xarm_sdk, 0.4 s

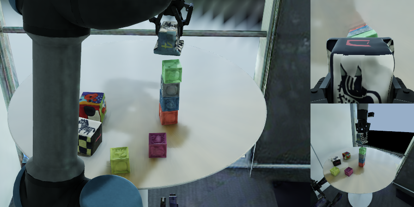R 594 -108 327, -1 0 -100, -17 -99 0, 50. Camera -562 -97 873, 82 2 -57, 3 -100 0
arm.set_servo_cartesian([594.2, -107.6, 327.3, 180.0, 0.5, -9.9])
arm.set_gripper_position(499)

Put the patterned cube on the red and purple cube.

arm.set_servo_cartesian([594.7, -101.7, 338.3, 179.9, 0.1, -9.9])
arm.set_gripper_position(496)
